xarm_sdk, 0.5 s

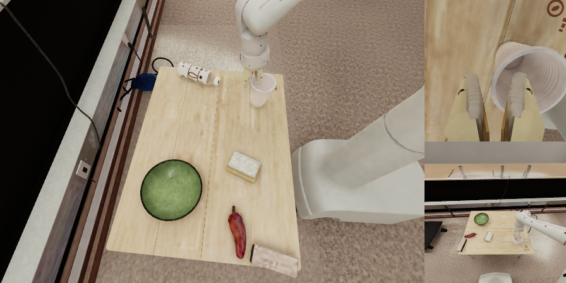R 438 -237 121, -10 -2 -99, -97 -24 10, 43. Camera 559 325 703, 3 -46 -89, -100 -6 0
arm.set_servo_cartesian([438.2, -237.4, 121.0, 174.0, 0.1, -76.2])
arm.set_gripper_position(249)

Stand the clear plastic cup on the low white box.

arm.set_servo_cartesian([438.3, -237.4, 109.4, 173.9, -0.1, -76.2])
arm.set_gripper_position(245)
